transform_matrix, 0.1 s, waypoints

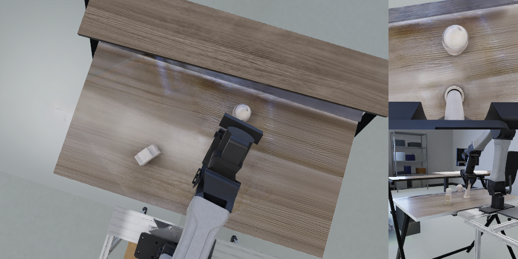R 292 -47 76, 42 -7 -90, -17 -98 0, 26. Camera 276 18 848, 9 3 -100, 29 -96 0
matrix: 0.891 -0.173 0.420 0.292 -0.157 -0.985 -0.071 -0.047 0.426 -0.003 -0.905 0.076; gripper: 0.026

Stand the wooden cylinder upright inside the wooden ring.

matrix: 0.898 -0.179 0.403 0.289 -0.165 -0.984 -0.071 -0.048 0.409 -0.003 -0.913 0.070; gripper: 0.000
